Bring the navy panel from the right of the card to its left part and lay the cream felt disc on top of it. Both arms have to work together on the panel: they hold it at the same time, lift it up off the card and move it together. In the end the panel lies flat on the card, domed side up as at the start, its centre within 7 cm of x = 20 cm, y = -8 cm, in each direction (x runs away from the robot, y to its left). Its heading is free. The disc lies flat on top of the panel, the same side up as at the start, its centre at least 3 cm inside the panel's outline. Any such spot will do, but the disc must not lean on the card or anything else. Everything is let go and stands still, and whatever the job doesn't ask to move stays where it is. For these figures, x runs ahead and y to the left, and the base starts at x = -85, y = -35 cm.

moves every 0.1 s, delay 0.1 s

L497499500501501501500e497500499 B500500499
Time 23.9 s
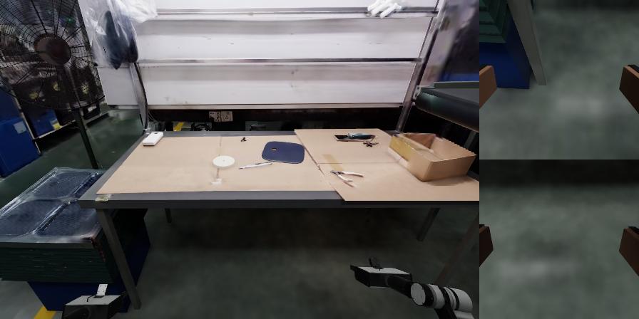C528 R617701400500566575600503497074e621667260 L380714383498566575600501502075e375669241 E500528

L489496499502502502500e487498495
L479493498504504504500e473496490
L471488497507507507500e461493486
L466483494508510509500e450488482
L465477493508512510500e443482481
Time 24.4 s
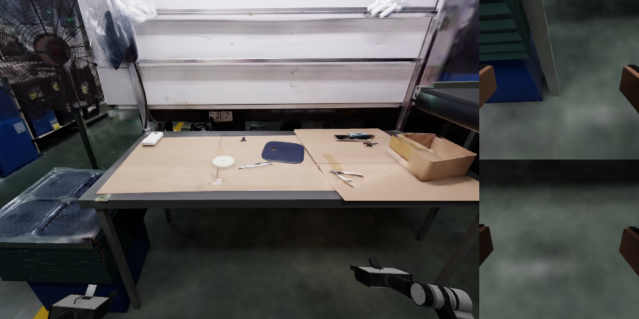C528 R617701400500566575600503497074e621667260 L369708382501558581599511491075e360665236 E500528

L466470492510514511500e436474481
L472464491511517511500e432466482
L479460489510519512500e430458486
L489456488510520511500e432451490
L500455486510522510500e436445495
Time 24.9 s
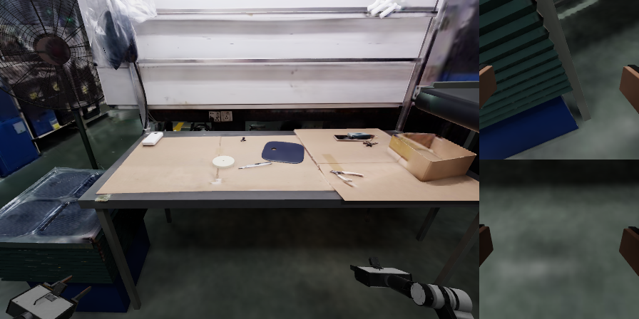C528 R617701400500566575600503497074e621667260 L357684376523540589585536461075e323642229 E500528

L510454484510523509500e441440501
L518456482509523507500e448437508
L525459480507523506500e455436514
L529462479506522504500e462437520
L532466478505520501500e471442522
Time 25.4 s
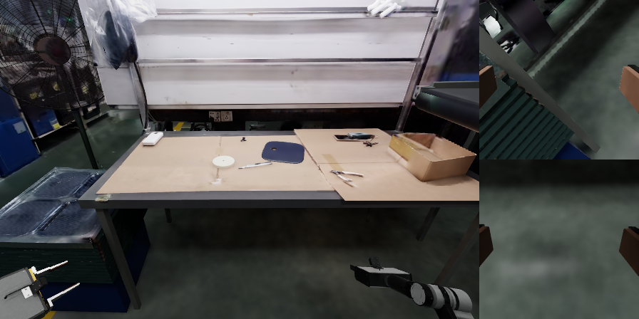C528 R617701400500566575600503497074e621667260 L370660366557529577558552437075e298612234 E500528

L531471479504518502500e479449524
L529476481503516501500e485457523
L524481483502513500500e490466521
L517487487501509500500e494475515
L510493493501505500500e497486510
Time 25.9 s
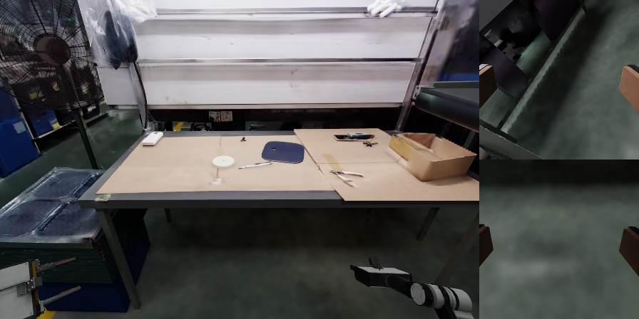C528 R617701400500566575600503497074e621667260 L383649357574526562542555427075e291593243 E500528

L504498498e499496504
hold
hold
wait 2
L499498501501501501500e500497501
L496495504504503504500e499491506
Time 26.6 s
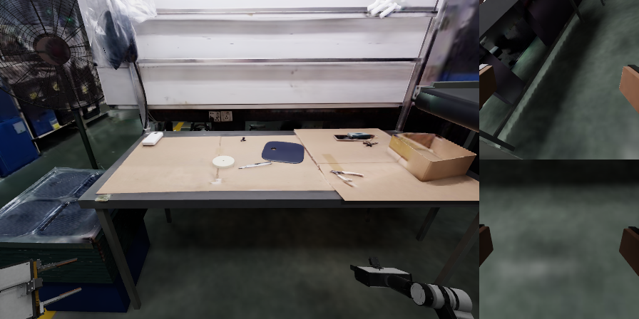C528 R617701400500566575600503497074e621667260 L384648357575526561540556427075e290588247 E500528

L493491507508506509500e498482511
L492487510513510514500e498474517
L492482513516513518500e499467523
L495479515518517521500e501461528
L501478515520522524500e504456536
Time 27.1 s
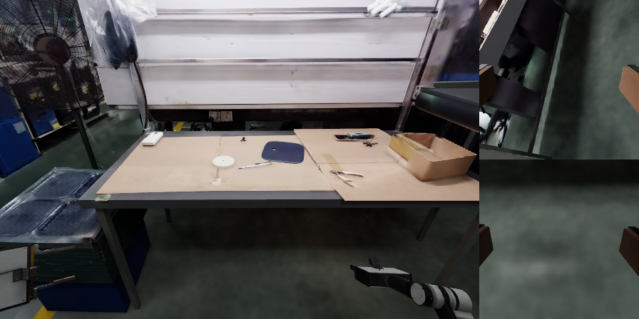C528 R617701400500566575600503497074e621667260 L380638364580534550499583444075e291572259 E500528

L508481512521526526500e509455541
L511470517523529526500e514452543
L519475514522532528500e522452549
L525480512522535528500e529454551
L531482511521539527500e537457555
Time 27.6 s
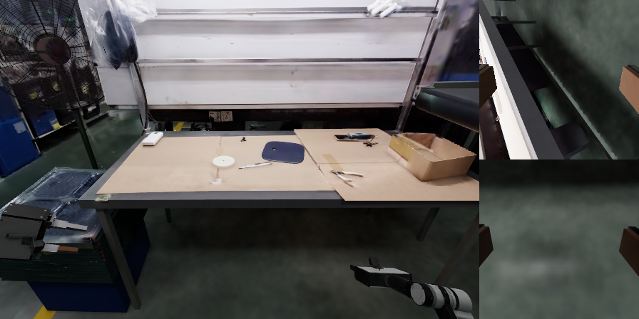C528 R617701400500566575600503497074e621667260 L388626370578558523441581497074e301550281 E500528

L536484510519540527500e544461556
L540487509518540526500e550466554
L543488508516541524500e556472552
L547489508514540523500e561479550
L551491508513538522500e564485546
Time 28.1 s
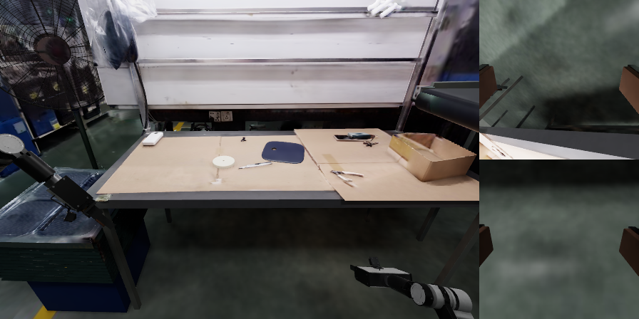C528 R617701400500566575600503497074e621667260 L412618375544590494444532576074e331532311 E500528

L553492505512536519500e565490540
L554491503511533517500e564494534
L554492501509530515500e563499529
L552493498507527512500e559503524
L549494496506524511500e555506519
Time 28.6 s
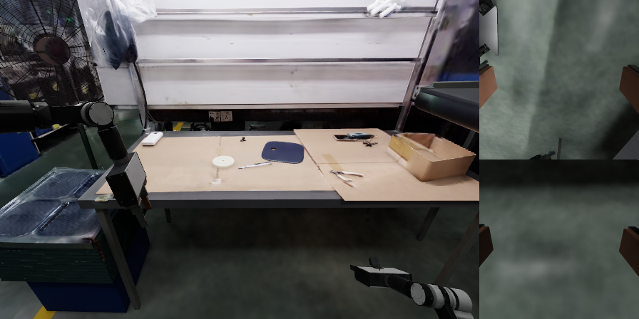C528 R617701400500566575600503497074e621667260 L440613376512599495492506599074e363530328 E500528

L546495494505520509500e550507514
L540496492504516507500e542507510
L532497493503513505500e533506507
L523499495502509503500e523505504
L513500496501505502500e514503502
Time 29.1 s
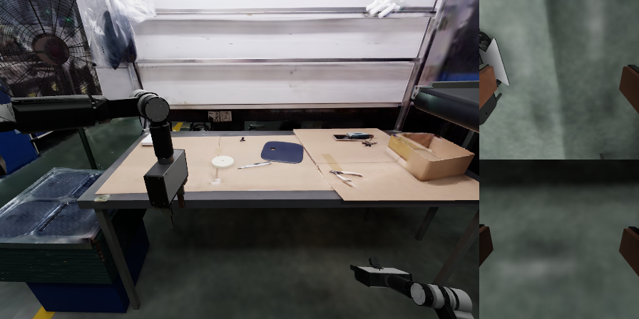C528 R617701400500566575600503497074e621667260 L457611373500600500516500599074e381533333 E500528

L504500498e505501501
hold
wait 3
R506499499501500499500e503500498
R521497498503501497500e513500493
R542495495505502494500e527498486
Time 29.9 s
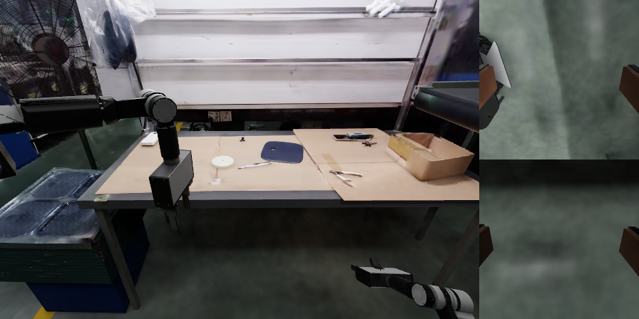C528 R624700399503563577600500496074e628666255 L458611372500600500517500598074e384533333 E500528

R560490491507503491500e540496478
R572482487509502488500e550491471
R579474482511501485500e558485465
R581465478512499483500e564477460
R575455476512497482500e567468459
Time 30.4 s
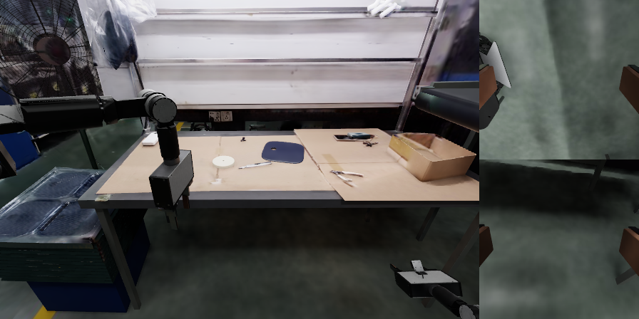C528 R660687392517545588597478493074e652658242 L458611372500600500518500598074e384533333 E500528

R566445474512494481500e569457458
R552439473512491481500e568447459
R536436474511488481500e564438463
R519436475510485482500e558430469
R504438476509484483500e551425476
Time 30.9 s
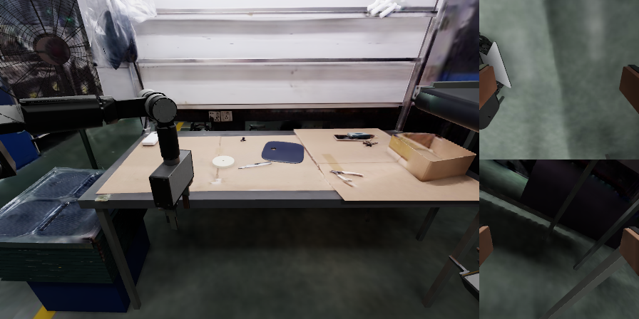C528 R684652378509516598584446501074e686629222 L458611372500600500518500598074e384533333 E500528

R490443478507483485500e544422484
R478451479505481488500e535423492
R472459480503481490500e529424499
R471467482502483491500e521431504
R470474484501485493500e514442506
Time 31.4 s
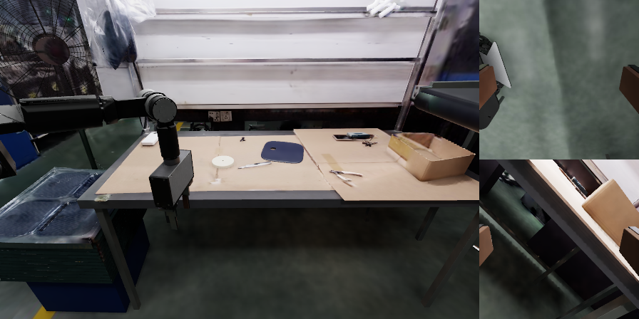C528 R670623366473507596565428523074e705590217 L458611372500600500518500598074e384533333 E500528

R474481486500488495500e509454507
R480488489500491497500e505466506
R489494494499495498500e502481504
R497496499e500493501
hold
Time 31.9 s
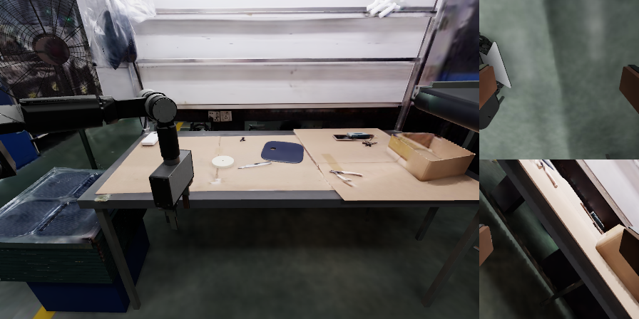C528 R662619362463509592559425531075e708574220 L458611372500600500518500598074e384533333 E500528

hold
hold
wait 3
R501496501501499499500e500498500
R503488502503498495500e501489502
R505477504505496489500e501477505
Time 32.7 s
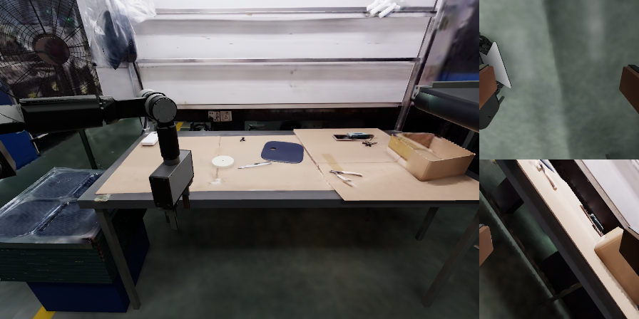C528 R663615363461508592554421530074e708567222 L458611372500600500518500598074e384533333 E500528

R505468506507493483500e501466508
R501458508509490478500e499456513
R492454509510487473500e496447518
R482451512510483470500e492441525
R470454513509479467500e487437533
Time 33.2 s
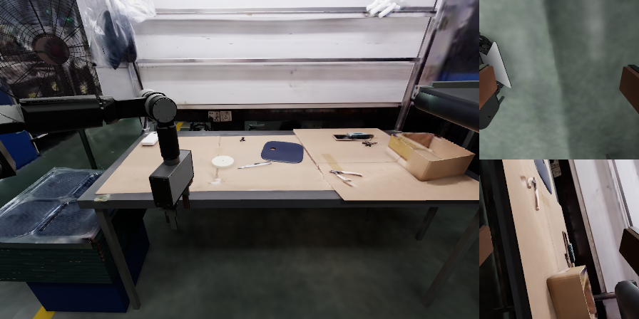C528 R657590368443516580502402521075e704543233 L458611372500600500518500598074e384533333 E500528

R458460514508475465500e480435542
R446468514507472464500e473436550
R436480513506469463500e465440558
R427489512505466462500e456444565
R422501511503465463500e448453570
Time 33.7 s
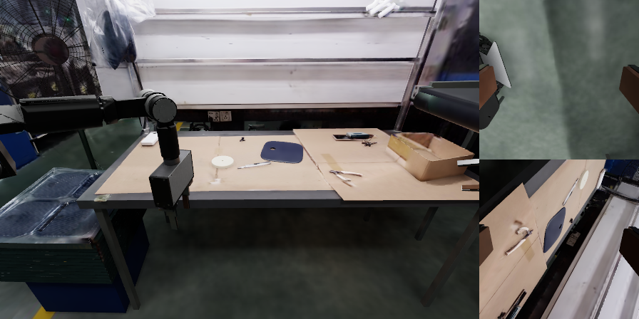C528 R624578375430556544433427488075e685513262 L458611372500600500518500598074e383533333 E500528

R419511508502464464500e440463574
R418520505501464466500e433474574
R416525503501464469500e428486573
R415529500501465472500e424497568
R415530496501467474500e422506562
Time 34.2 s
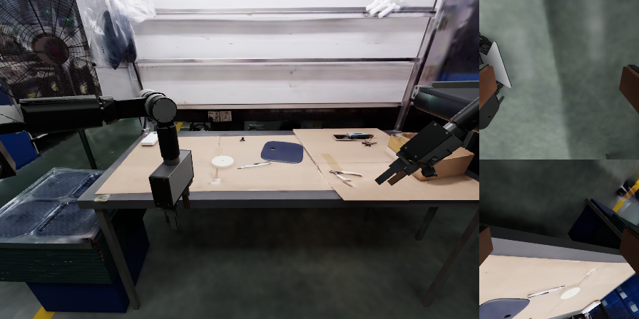C528 R583589376457590508426470439075e653502296 L458611372500600500517500598074e383533333 E500528

R416531492502469478500e423514554
R419531488502471482500e426520545
R422528483502473484500e429524537
R427525481502477488500e435526528
R435521479502481491500e444526520
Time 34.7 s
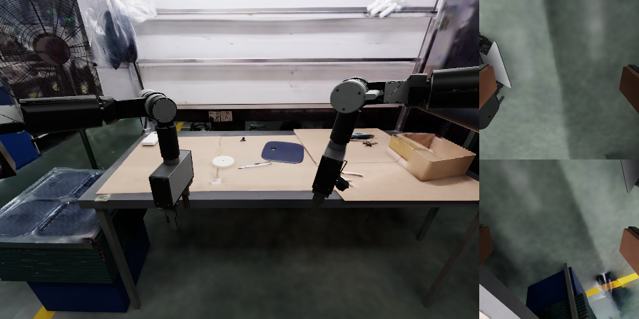C528 R541604370491600498462495408075e616511320 L458611372500600500517500598074e384533333 E500528

R446518479502484493500e453523514
R456514482501488496500e462519509
R469510486501491497500e473515505
R482506492501495498500e484509503
R493502497e494503501
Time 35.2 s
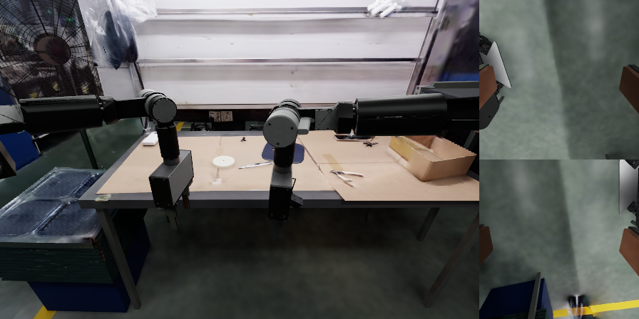C528 R520611361500600500482500402075e596520326 L458611372500600500517500598074e383533333 E500528

hold
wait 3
B505498499
B510497499
B514495498
B518494498
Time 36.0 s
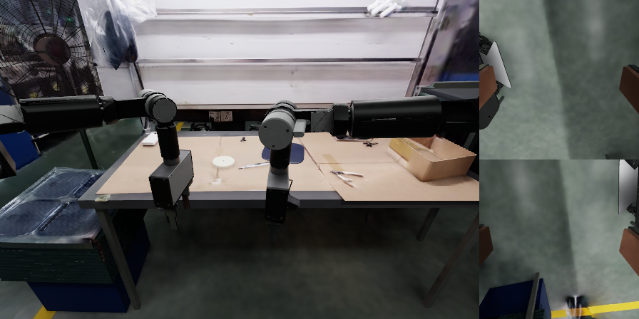C528 R520611361500600500482500402075e595521326 L458611372500600500517500598074e384533333 E500528

B519493498
B520493498
B520493498
B520494498
B520494499
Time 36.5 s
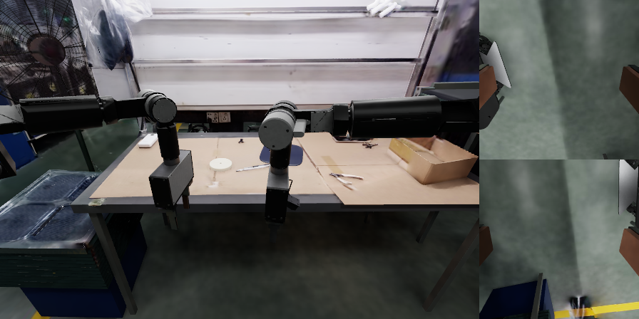C528 R520611361500600500482500402075e595521326 L458611372500600500517500598074e383533333 E500528

B519494499
B519493498
B519493498
B520493498
B520493498
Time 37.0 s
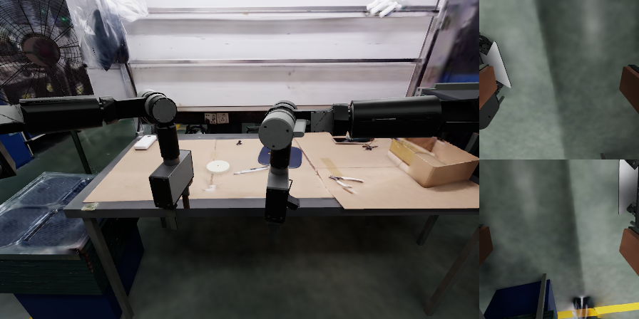C528 R520611361500600500482500402075e595521326 L458611372500600500517500598074e383533333 E500528

B520493498
B520493498
B520493499
B519493499
B519493498
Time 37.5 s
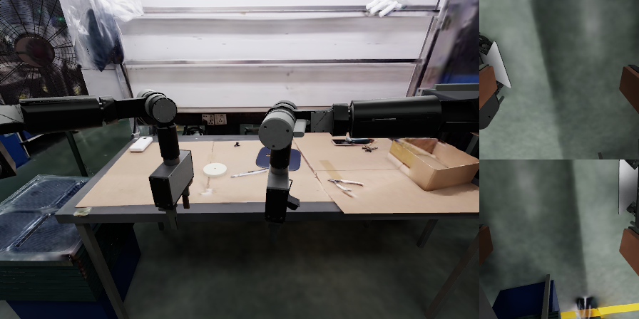C528 R520611361500600500482500402075e595521326 L458611372500600500517500598074e383533333 E500528

B519493498
B520494498
B520494498
B520494499
B520493499
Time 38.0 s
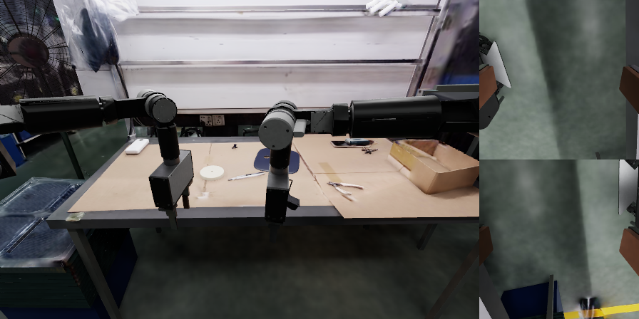C528 R520611361500600500482500402075e595521326 L458611372500600500517500598074e384533333 E500528

B520493498
B519493498
B519493498
B519493498
B520493498
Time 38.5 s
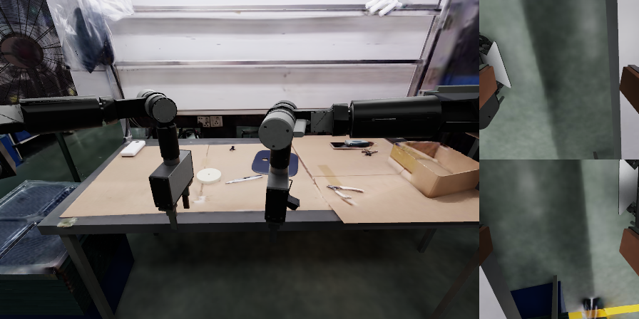C528 R520611361500600500482500402075e595521326 L458611372500600500517500598074e383533333 E500528

B520493498
B520493499
B520493499
B520494498
B520494498
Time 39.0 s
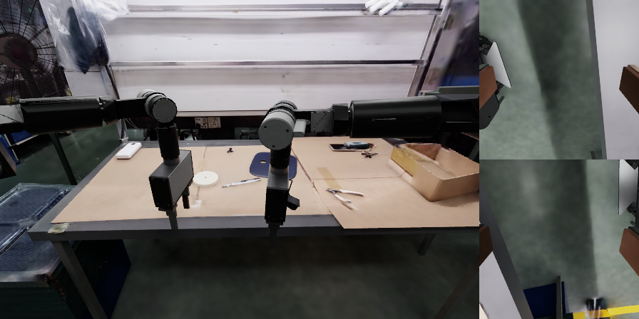C528 R520611361500600500482500402075e595521326 L458611372500600500517500598074e383533333 E500528

B519494498
B519493498
B519493498
B520493499
B520493499
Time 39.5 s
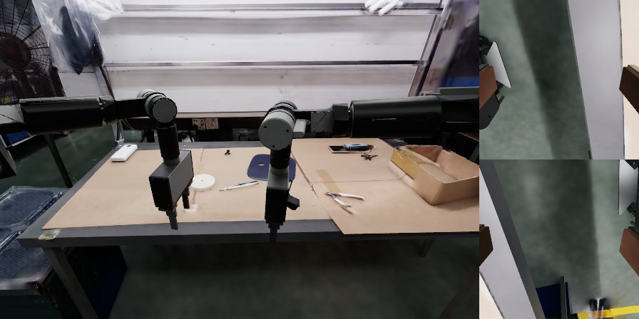C528 R520611361500600500482500402075e595521326 L458611372500600500517500598074e383533333 E500528

B520493498
B520493498
B520493498
B520493498
B519494498
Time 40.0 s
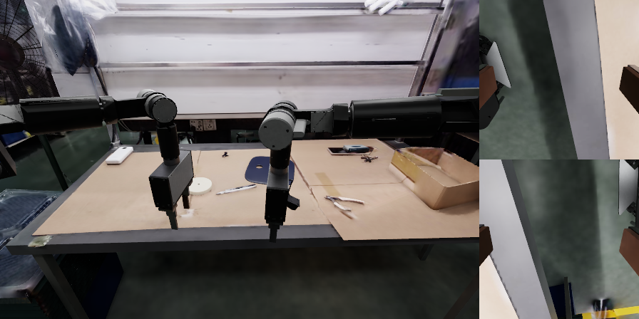C528 R520611361500600500482500402075e595521326 L458611372500600500517500598074e383533333 E500528

B519494499
B519494499
B519493498
B520493498
B520493498
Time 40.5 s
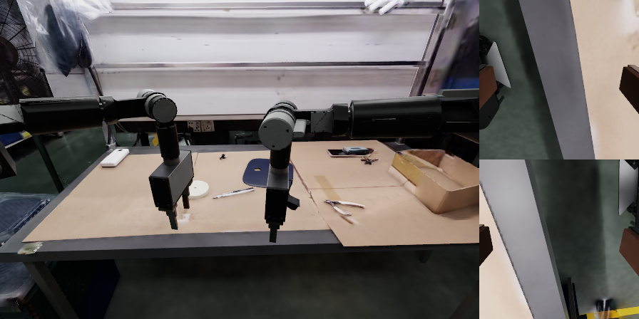C528 R520611361500600500482500402075e595521326 L458611372500600500517500598074e383533333 E500528

B520493498
B520493498
B520493498
B520493499
B520493498
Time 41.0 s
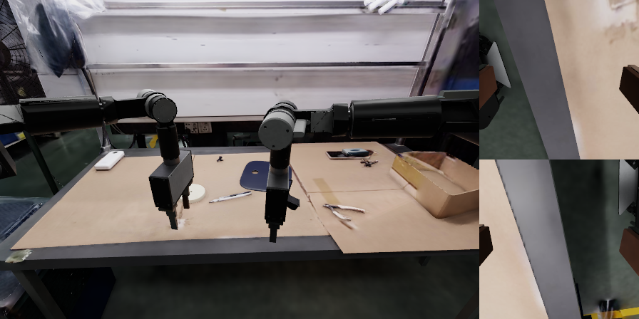C528 R520611361500600500482500402075e595521326 L458611372500600500517500598074e383533333 E500528

B520494499
B519494498
B519494498
B519493498
B519493498
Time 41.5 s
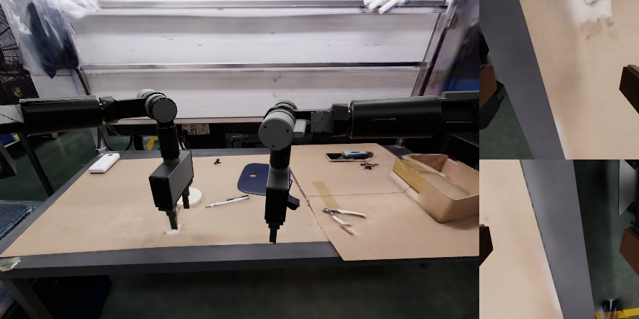C528 R520611361500600500482500402075e595521326 L458611372500600500517500598074e383533333 E500528

B520493498
B520493499
B520493499
B520493498
B520493498
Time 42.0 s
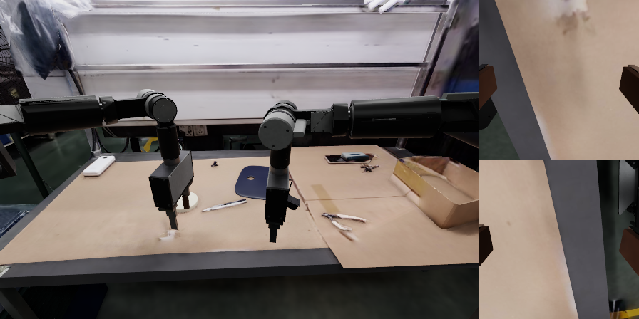C528 R520611361500600500482500402075e595521326 L458611372500600500517500598074e383533333 E500528

B520493498
B520494498
B519494498
B519494499
B519493499
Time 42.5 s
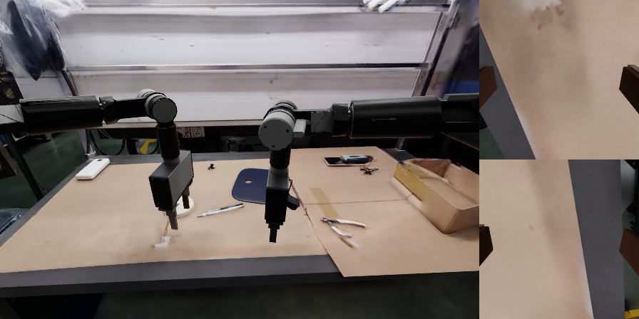C528 R520611361500600500482500402075e595521326 L458611372500600500517500598074e384533333 E500528

B520493499
B520493498
B520493498
B520493498
B520493498
